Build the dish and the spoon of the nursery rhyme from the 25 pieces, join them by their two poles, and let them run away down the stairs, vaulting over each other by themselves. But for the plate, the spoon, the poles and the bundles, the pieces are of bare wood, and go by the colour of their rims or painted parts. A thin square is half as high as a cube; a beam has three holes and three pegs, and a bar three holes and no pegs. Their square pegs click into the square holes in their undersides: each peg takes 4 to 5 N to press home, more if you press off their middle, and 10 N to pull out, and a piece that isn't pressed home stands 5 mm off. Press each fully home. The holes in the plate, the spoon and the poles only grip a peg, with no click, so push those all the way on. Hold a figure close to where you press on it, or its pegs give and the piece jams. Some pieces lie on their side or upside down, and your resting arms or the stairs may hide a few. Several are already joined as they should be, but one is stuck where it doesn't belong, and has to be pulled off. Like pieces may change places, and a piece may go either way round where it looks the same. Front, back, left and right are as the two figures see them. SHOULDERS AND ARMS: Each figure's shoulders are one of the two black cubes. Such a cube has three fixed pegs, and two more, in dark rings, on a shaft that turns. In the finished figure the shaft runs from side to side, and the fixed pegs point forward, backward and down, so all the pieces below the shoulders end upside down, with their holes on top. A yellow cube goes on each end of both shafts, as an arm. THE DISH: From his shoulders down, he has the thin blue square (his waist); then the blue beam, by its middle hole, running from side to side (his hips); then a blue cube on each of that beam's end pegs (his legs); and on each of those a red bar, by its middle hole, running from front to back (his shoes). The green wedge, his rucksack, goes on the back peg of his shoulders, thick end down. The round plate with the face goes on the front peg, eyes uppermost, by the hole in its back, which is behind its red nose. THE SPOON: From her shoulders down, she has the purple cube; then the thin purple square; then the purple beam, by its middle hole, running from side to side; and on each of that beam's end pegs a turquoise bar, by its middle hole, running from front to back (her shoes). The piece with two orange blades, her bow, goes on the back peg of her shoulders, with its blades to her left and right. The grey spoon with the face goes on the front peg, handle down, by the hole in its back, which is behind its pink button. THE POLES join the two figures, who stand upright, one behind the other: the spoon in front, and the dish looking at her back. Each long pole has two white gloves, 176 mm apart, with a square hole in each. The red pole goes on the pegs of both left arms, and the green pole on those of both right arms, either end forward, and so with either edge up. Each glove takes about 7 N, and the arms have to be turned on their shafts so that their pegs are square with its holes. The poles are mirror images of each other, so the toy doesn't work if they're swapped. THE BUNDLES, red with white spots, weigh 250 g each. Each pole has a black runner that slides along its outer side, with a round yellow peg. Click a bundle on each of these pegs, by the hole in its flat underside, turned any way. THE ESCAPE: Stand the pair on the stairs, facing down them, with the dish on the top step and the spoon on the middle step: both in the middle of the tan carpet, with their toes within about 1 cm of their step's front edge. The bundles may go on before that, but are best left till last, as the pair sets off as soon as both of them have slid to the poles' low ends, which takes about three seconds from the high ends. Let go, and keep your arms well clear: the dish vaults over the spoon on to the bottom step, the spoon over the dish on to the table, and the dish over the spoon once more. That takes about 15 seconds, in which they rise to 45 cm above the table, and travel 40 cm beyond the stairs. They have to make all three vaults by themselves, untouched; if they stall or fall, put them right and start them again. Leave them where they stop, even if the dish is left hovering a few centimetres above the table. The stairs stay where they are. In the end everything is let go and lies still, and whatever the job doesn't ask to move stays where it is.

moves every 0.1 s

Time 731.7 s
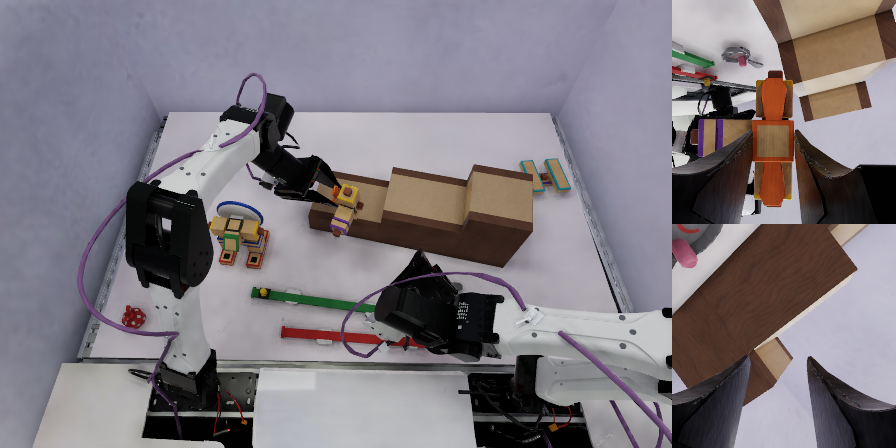C559 R538675333493564576431442543045 L497669365563578493539477589031

R511519491475506485500 L491495503507498504490
R510518491475505484500 L491495503507498503490
R509518491475504484500 L491495502507498503490
R509518491475503484500 L491495502506498503490
R508517490475503484500 L491495502506498503490
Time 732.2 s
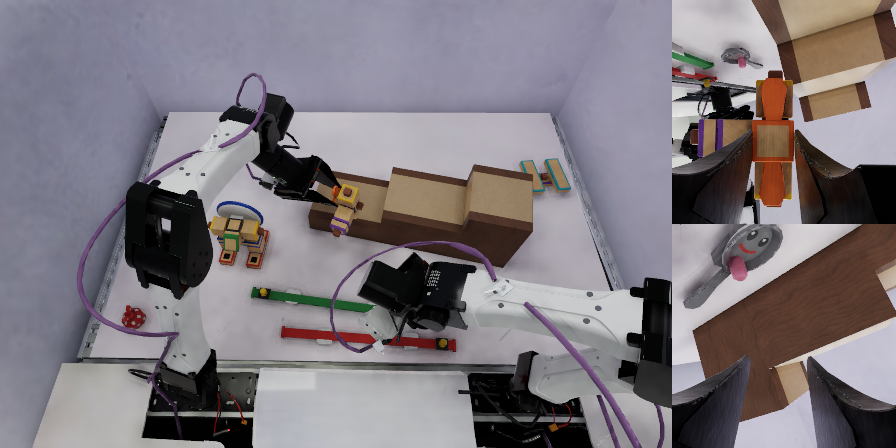C559 R538680331507584553428467562045 L497669365563578493539476589031

R507518490475502484500 L491495502506498504490
R506519490474502484500 L491495502506498504490
R508520491478501486500 L491495502506498503490
R510518492482500488500 L491495502506498503490
R511516493486499490500 L491495502506499503490
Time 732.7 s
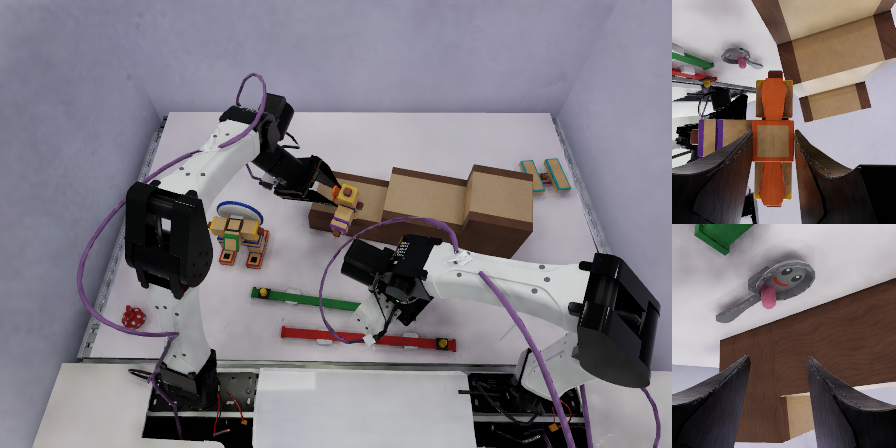C559 R537687329518594529430491571045 L497669365562578493539476589031

R509511495490498492500 L491495502506499503490
R507509499494498494500 L491495502506498503490
R507509500496497495500 L491495502506498503490
R508510502497497495500 L491495502506498503490
R508511502498497495500 L491495502506498503490
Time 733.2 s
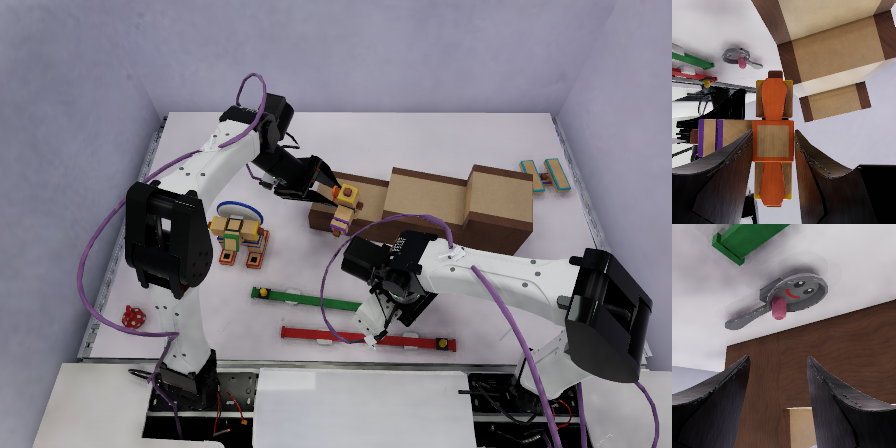C559 R538689329519595523430497571045 L497669365562578493539476589031

R508511502498497495500 L491495502506498503490
R508510501499497494500 L492495502505499503490
R509510500499498494500 L494497503504499503490
R509509500499498494500 L497501503
R509509500499498494500 L498503502
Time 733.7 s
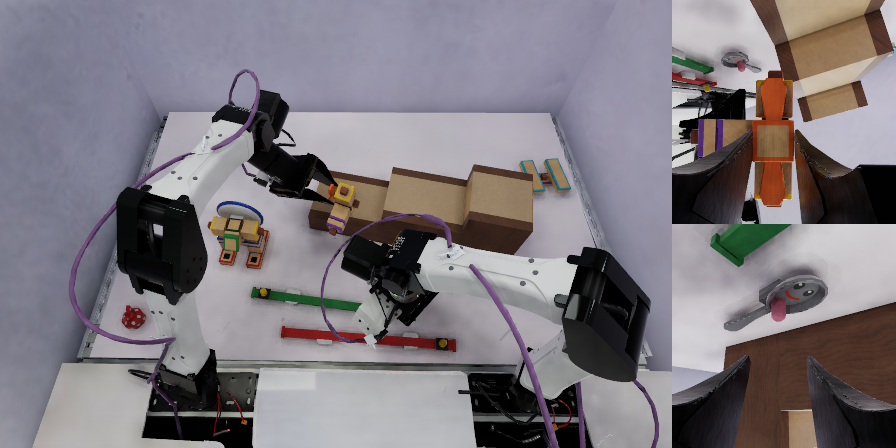C559 R538689329519595523429497571045 L495667366561579498539473588031

R509508500499498494500 L499503502
R509508500499498494500 L499502502
R509508500499498495500 L500502502
R509508500499498495500 L500502501
R509508500499498495500 L500502501
R509508500499498495500 L500502501
R510508500499498494500 L500502501
R509507500499498495500 L500502502
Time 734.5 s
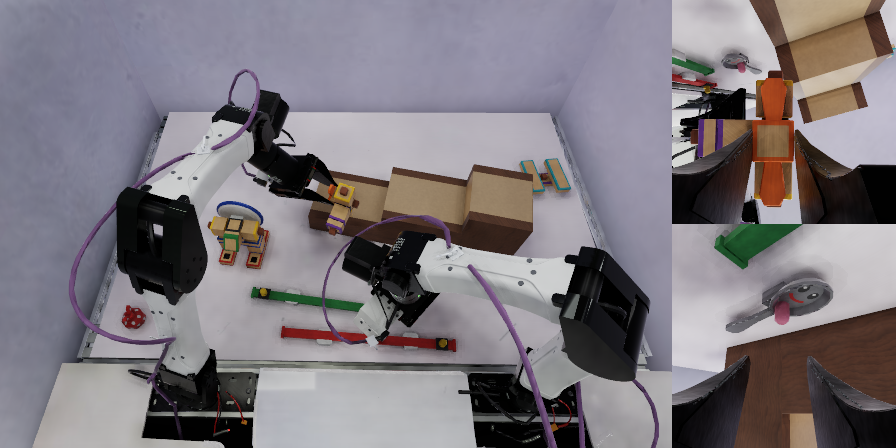C559 R539691329521595522429499570045 L495667366560580498539473588031

R506504501500498496500 L500502501
R504502501500499497500
R503501501
R503501501
R503501502
R503501502
R502501502
R502501502
R502501501
R502500501
R502500501
R502500501
R500504505501505499492
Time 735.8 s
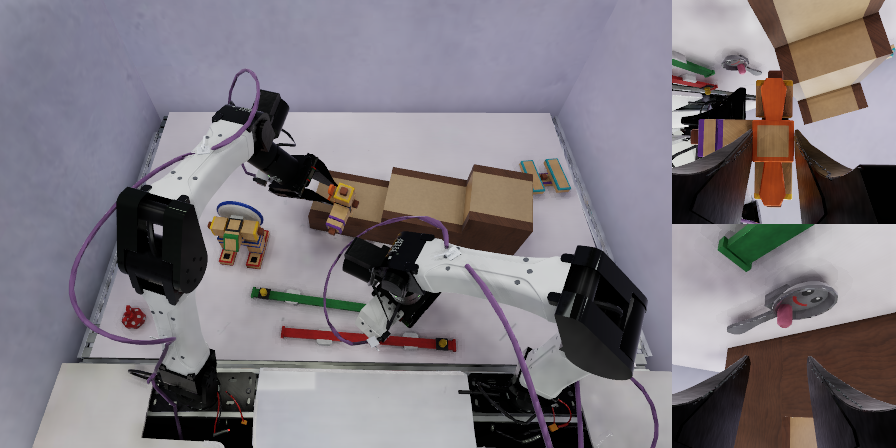C559 R539691329522595521429501570044 L495668366560580498539472588031

R498508508501510499492
R498508508501510500494
R497504507502508501500
R496504507503504503500
R497507507503503503500
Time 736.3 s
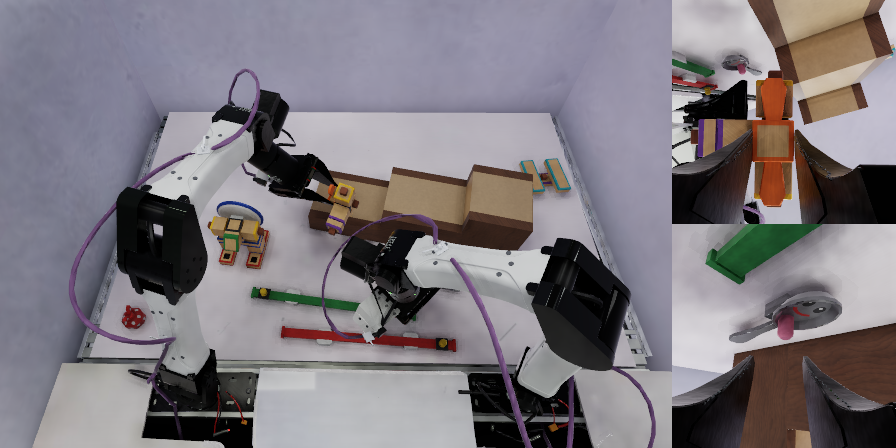C559 R540695330525595519434502575038 L495668366560580498539472588031

R498507506502502502500
R502510505
R504512503
R505513503
R504511502
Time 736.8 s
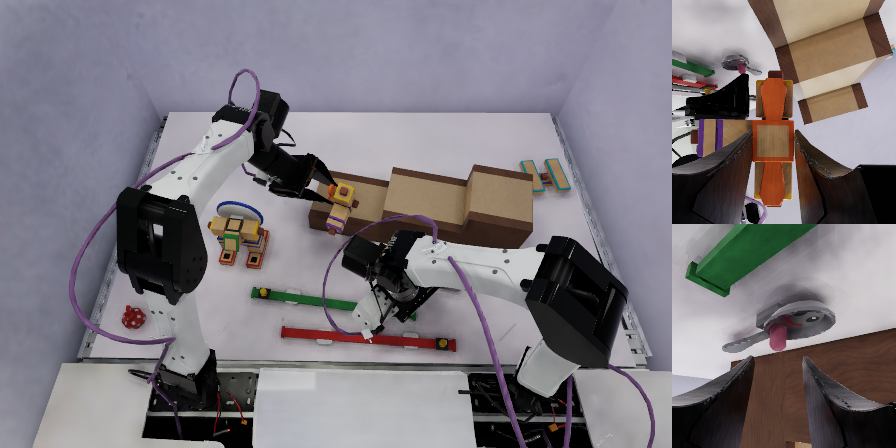C559 R540698332524595520435500576038 L495668366560580498539472588031

R503510503
R502509503
R503509503
R503508502
R503508502
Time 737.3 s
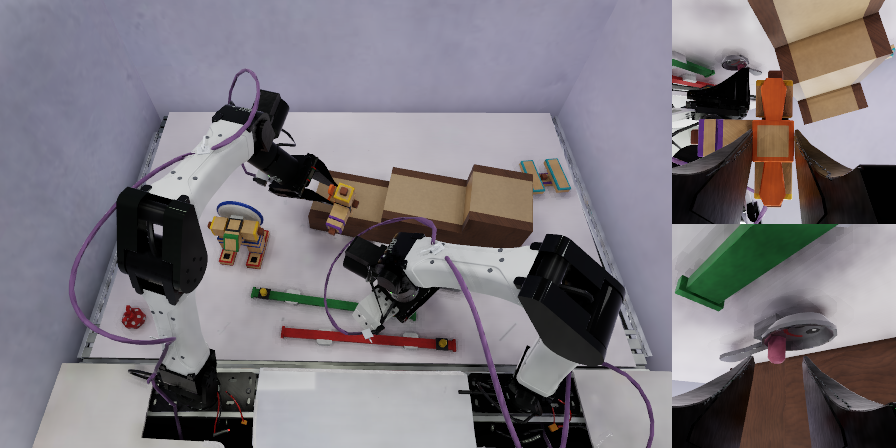C559 R540701332523595520436500577038 L495668366560580498539472588031

R503506502
R503504501
R503503501
R502502500
R503502500
R503502500
R503502500
R503502500
R503502500
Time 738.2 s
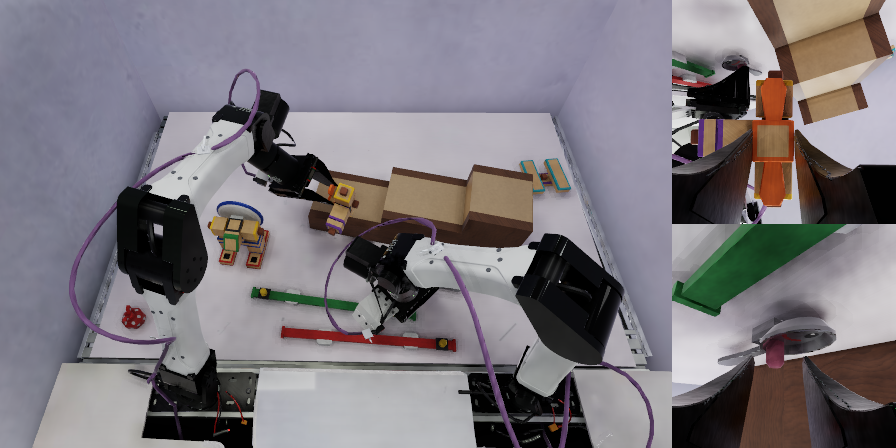C559 R540702332523595520436500577038 L495668366560580498539473588031

R503502500
R502501500
hold
hold
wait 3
R501499501501500500461
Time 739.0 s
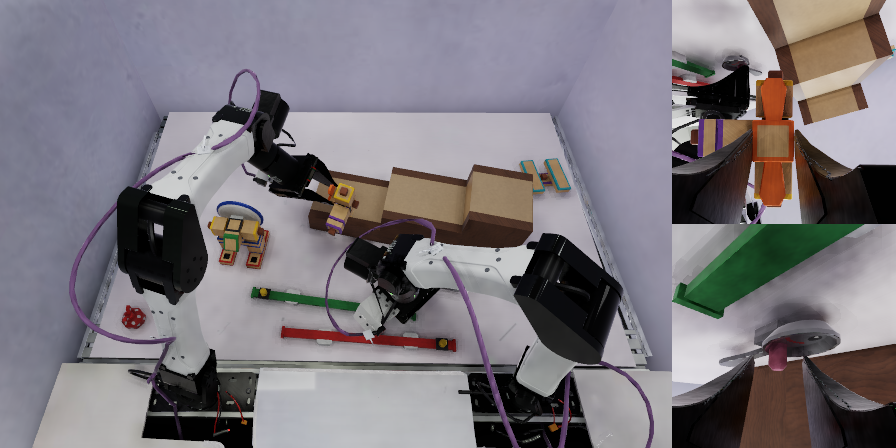C559 R541702332524595520435500576032 L495668366560580498539473588031

R501499501501500500461
R500500501501500500474
R500499501500500500487
R500499500500500500487
R500499500500500500487
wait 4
R500496500 L501494503502500499490
R500493500 L502487505504500499490
R500484500500501501490 L504474509507499497490
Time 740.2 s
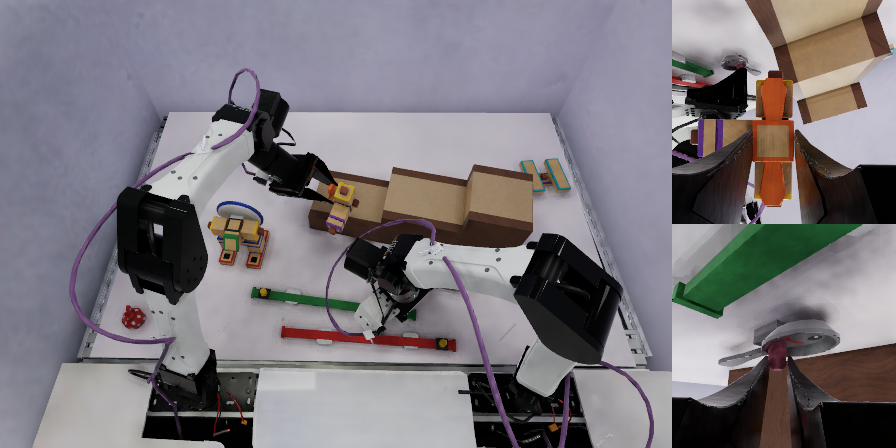C559 R541702332524595520435501576013 L495667367561580499539471587031

R499475500500502502490 L505463513510499497490
R498465497501506508490 L506448514514499495490
R495456494502511515490 L507437513516498494490
R496458491501514518490 L505436508515498494490
R496464489500515519490 L504437502514498495490
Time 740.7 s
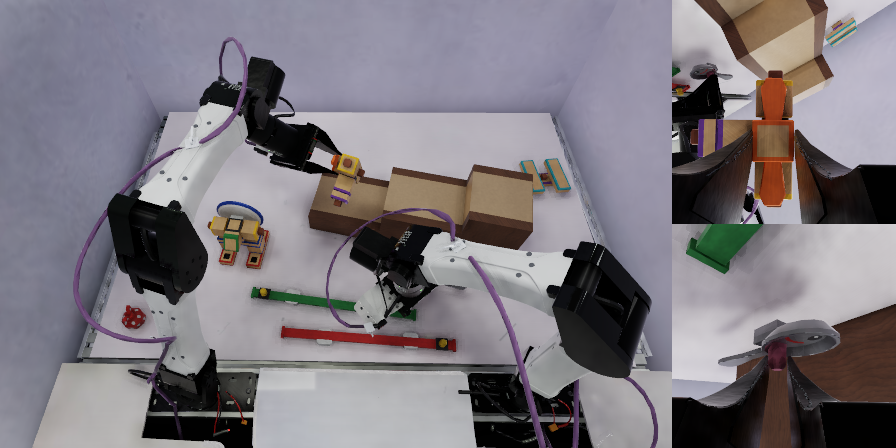C559 R541692332517596521441493580013 L498651375565574514536453581031

R496473489499514517490 L503440497512498495490
R496478488498514516490 L503439493513498495490
R495479488498513517490 L502437490513499494490
R495479488498513517490 L502435488514499494490
R495478488499514518490 L501433486515499494490
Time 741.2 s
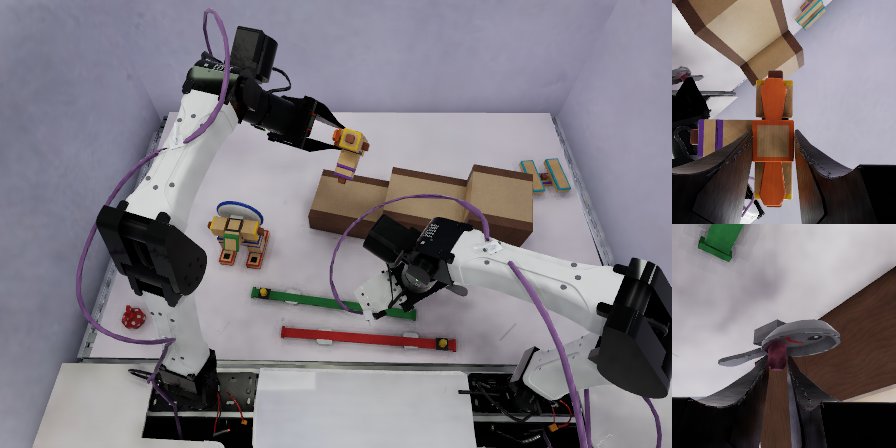C559 R541685329504598520455484588014 L499634376569568524532441574031

R495479488498514517490 L500433484515499493490
R496481488498514517490 L500435482514499493490
R496481489497513517490 L499434480514499493490
R496481489498513517490 L499434478515499493490
R496481489498513517490 L499436476515500493490
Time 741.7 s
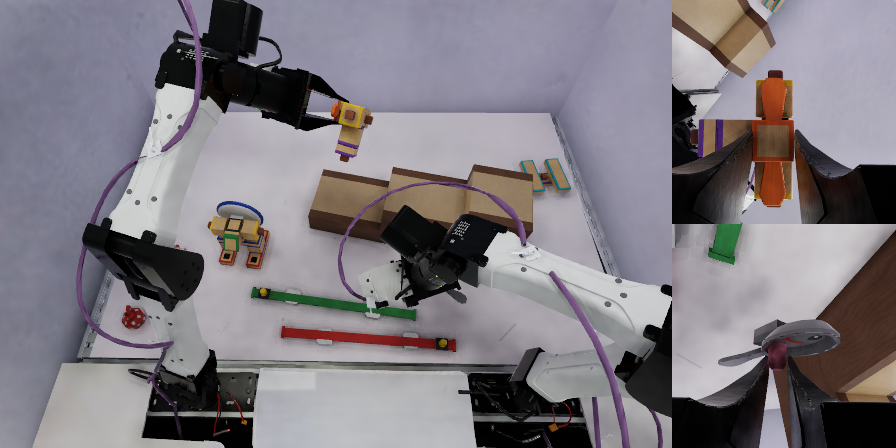C559 R541679326491597522471477593014 L500616374573559535527429565031

R497481488498513517490 L498436472515500493490
R497481488497513518490 L497436471515500492490
R498482489497513517490 L496438470514500492490
R498482489497513517490 L496439467514501492490
R498482490498513517490 L496439465515502492490
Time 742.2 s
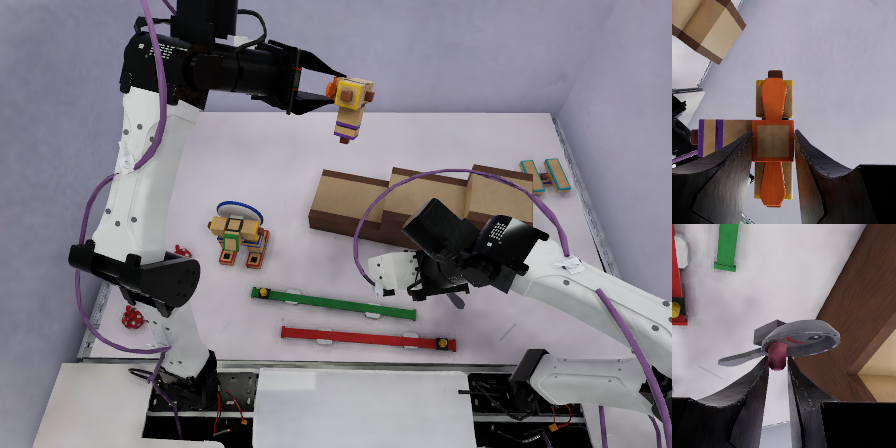C559 R542672324478594525488472595014 L499599369576548543522418553031

R498483490498512517490 L497441463515502492490
R498481490498512518490 L498443458514504491490
R498480491498512519490 L500444454514507490490
R497480492498512518490 L501447454513508490490
R497478492498513519490 L512468462508511491490
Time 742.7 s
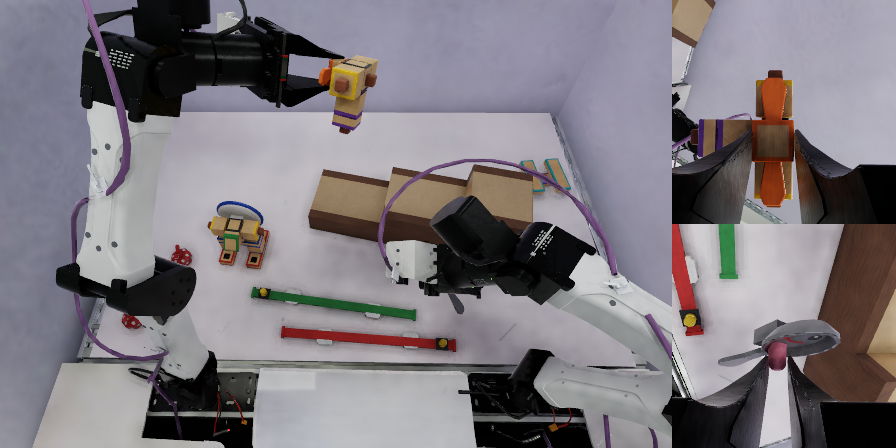C559 R544666322467589531507470595014 L499584359581537545517411542031

R497476492499513520490 L523490471503514493490
R496479493499511518490 L524500480500513495490
R496477493500510518490 L526509490500512495490
R495477494500510519490 L525513497500510496490
R495477495500510519490 L526520499499509496490
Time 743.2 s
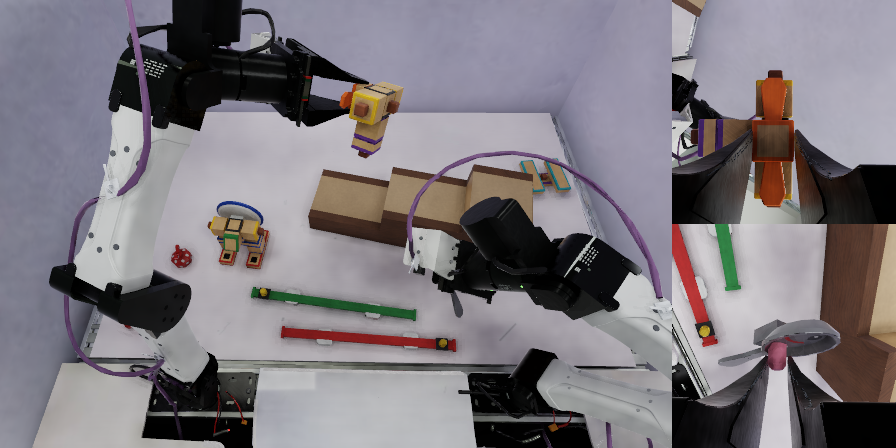C559 R546659320458582538524470592014 L507592354587539531523414546031

R496473495500510520490 L525520495500509496490
R495472495501510520490 L524518492501509495490
R495471496501509520490 L521514489502508495490
R494469495502509521490 L520511485503508495490
R495466496503509522490 L519512483503508494490
